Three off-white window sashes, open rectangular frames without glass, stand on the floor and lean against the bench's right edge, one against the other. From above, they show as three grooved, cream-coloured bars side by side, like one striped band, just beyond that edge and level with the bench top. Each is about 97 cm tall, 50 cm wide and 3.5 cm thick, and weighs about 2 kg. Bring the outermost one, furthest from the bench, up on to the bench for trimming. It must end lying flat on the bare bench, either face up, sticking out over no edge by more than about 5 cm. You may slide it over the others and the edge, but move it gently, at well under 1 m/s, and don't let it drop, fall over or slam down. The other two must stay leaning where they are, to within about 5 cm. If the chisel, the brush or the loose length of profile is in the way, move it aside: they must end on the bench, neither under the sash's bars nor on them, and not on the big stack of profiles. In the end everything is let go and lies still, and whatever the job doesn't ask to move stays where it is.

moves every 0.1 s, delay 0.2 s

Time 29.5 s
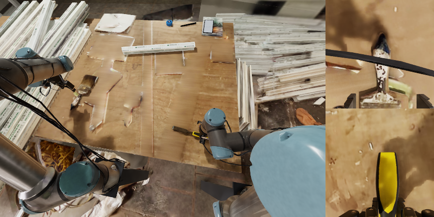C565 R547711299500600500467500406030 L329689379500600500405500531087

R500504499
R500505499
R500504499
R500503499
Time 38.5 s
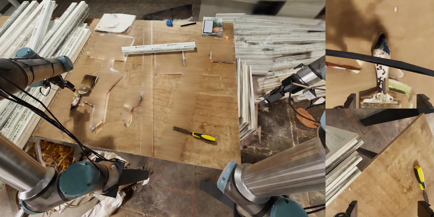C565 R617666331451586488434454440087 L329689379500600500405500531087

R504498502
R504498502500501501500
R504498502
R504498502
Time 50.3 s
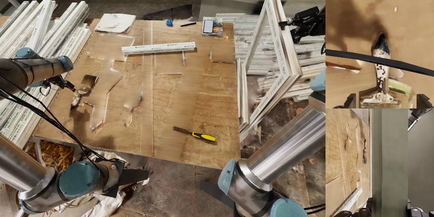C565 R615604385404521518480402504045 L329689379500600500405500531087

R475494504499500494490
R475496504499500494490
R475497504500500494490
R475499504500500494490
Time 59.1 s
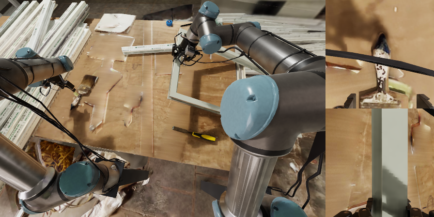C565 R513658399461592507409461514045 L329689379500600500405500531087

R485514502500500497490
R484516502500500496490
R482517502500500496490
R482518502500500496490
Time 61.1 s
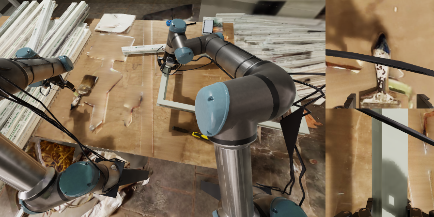C565 R496679401478597504404477514045 L329689379500600500405500531087

R484519501500500496490
R484520501500500496490
R484520501500500496490
R484520501499499496490
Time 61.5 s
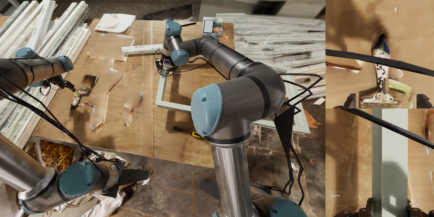C565 R492683401481598504403480514045 L329689379500600500405500531087

R484520502499499496490
R487516501500499497490
R487516502500500497490
R487517501500500497490
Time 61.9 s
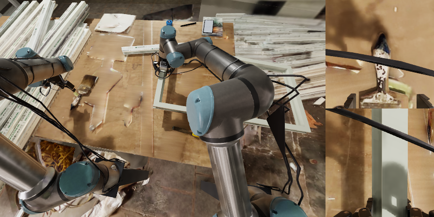C565 R489688401484599503402484514045 L329689379500600500405500531087

R486518502500500497490
R485519501500500497490
R485520501500500496490
R484520501500500496490
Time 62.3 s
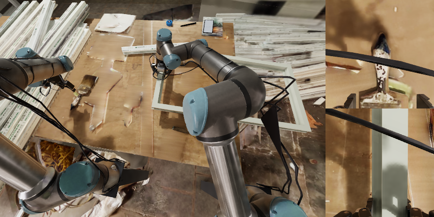C565 R486692401487599502402487513045 L329689379500600500405500531087

R484521501499500496490
R485520501499499496490
R487517501
R488516501
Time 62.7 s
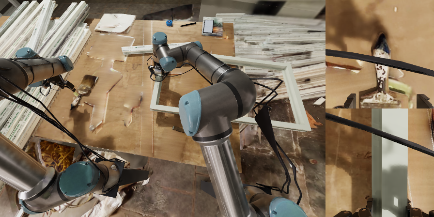C565 R483696401490599502401490513045 L329689379500600500405500531087

R489515501500500498490
R489514501500500498490
R489514501
R490513501500500498490
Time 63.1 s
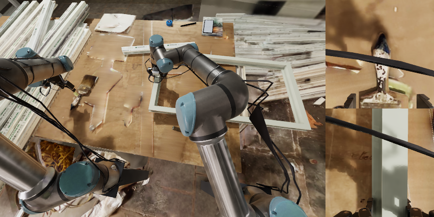C565 R480700401492600501401492513045 L329689379500600500405500531087

R491513501
R491512501500500498490
R492510501
R492509501
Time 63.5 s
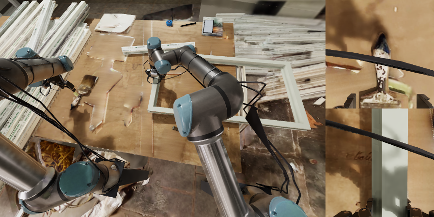C565 R478703401494600501401494513045 L329689379500600500405500531087

R493508501500500498490
R494508501
R494507501
R495507501
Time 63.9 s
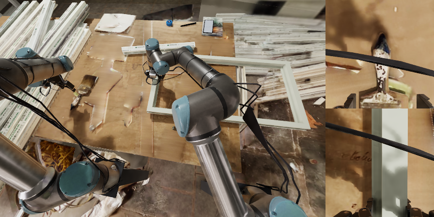C565 R477706402496600500401496513045 L329689379500600500405500531087

R495506501
R496505501
R496505501500500499490
R496504500
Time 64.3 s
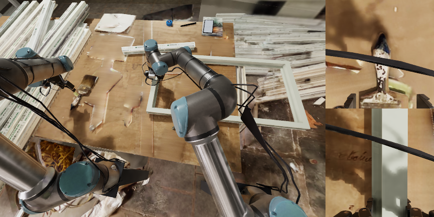C565 R476707402497600500401497513045 L329689379500600500405500531087

R496504500
R496504500
R496504501
R496504501
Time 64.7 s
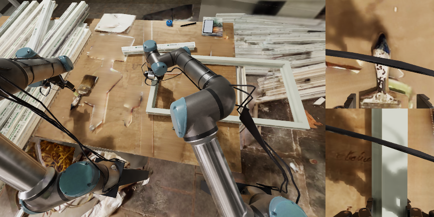C565 R475708402497600500401497513045 L329689379500600500405500531087

R496504501
R496504501
R496504501501499499490
R496504501
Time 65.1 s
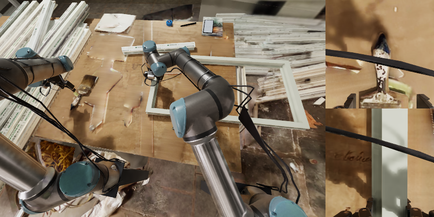C565 R474709402498600500401498513045 L329689379500600500405500531087

R497503500
R498503501
R498502501
R499501501
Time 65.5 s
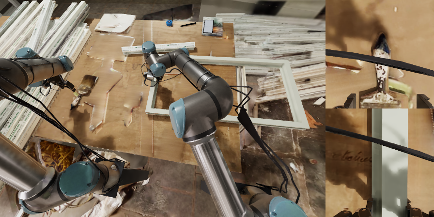C565 R474710402498600500401498513045 L329689379500600500405500531087

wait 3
R499501501
R499503500
R499504500
R499504500
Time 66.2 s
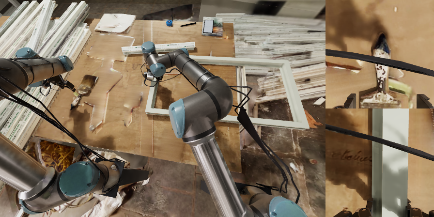C565 R474710402499600501401499512045 L329689379500600500405500531087

R499504500
R499504500
R499504500
R499504500
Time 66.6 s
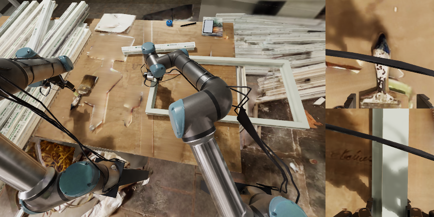C565 R474711402499600501401499512045 L329689379500600500405500531087

R499504499
R500504499
R500504499
R500505499
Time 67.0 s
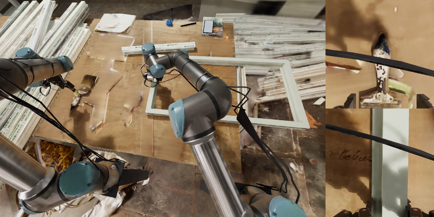C565 R473712402499600501401499512045 L329689379500600500405500531087

R500506499
R500506499
R500500500
hold
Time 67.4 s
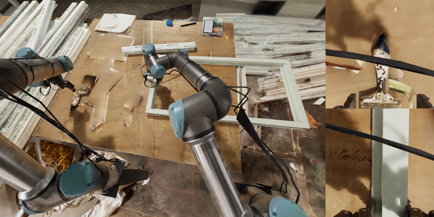C565 R473712402499600501401498512045 L329689379500600500405500531087

R501499499
R502499499
R502499499
R502499499
R502499499500500500522
R502499499500500500522
R501499499500500500522
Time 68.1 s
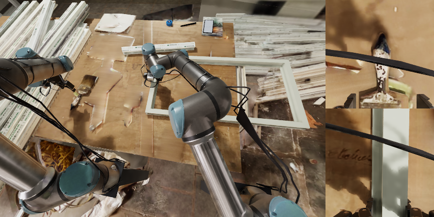C565 R473712402499600501401498512045 L329689379500600500405500531087

R501499500500500500522
R501499501500500500521
R500499501500500500507
hold
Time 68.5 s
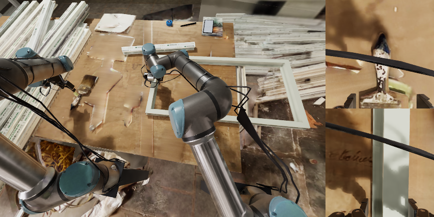C565 R474712402499600501401498512062 L329689379500600500405500531087

hold
hold
hold
hold
hold
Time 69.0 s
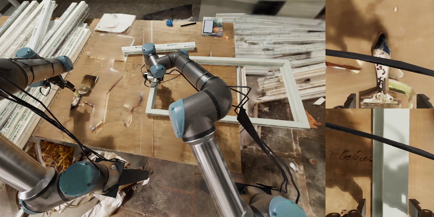C565 R474712402498600501401498512066 L329689379500600500405500531087

R500502499
R502484499500500500522
R504466498500500500522
R512449497500500500522
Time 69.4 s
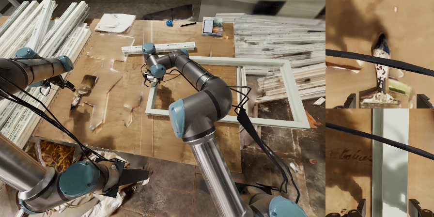C565 R474711402498600501401498512066 L329689379500600500405500531087

R519436497501500500522
R518448497500500500513
R514463498
R509477499
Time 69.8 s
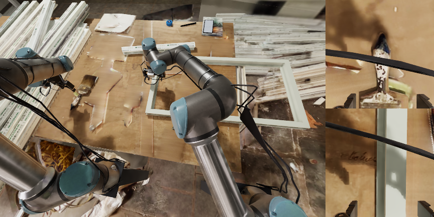C565 R476702401499600501401498512087 L329689379500600500405500531087

R505487500
R502493500
R501495500
R500497500
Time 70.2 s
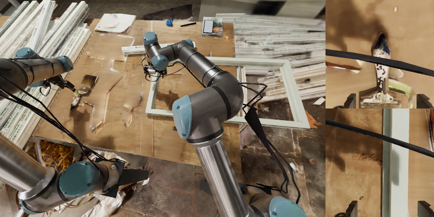C565 R478696401499600501401499512087 L329689379500600500405500531087

hold
hold
hold
hold
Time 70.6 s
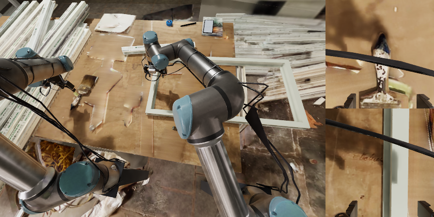C565 R479694401499600501401498512087 L329689379500600500405500531087

R508501504
R531502515
R568503531
R614504547
R602503541
R639504547
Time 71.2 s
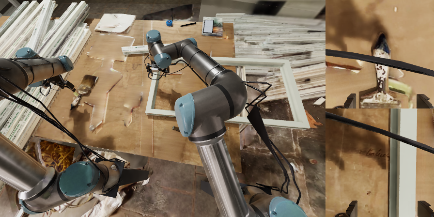C565 R485695404499600501401498512087 L329689379500600500405500531087

R608503534
R650504538501501499500
R618503528
R665504527
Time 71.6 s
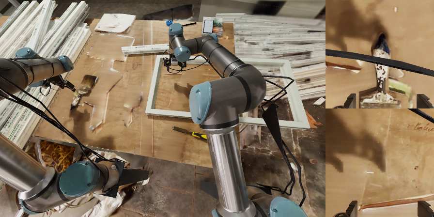C565 R514696415499600501401498512087 L329689379500600500405500531087

R630504519
R678505513
R640504507
R606503503
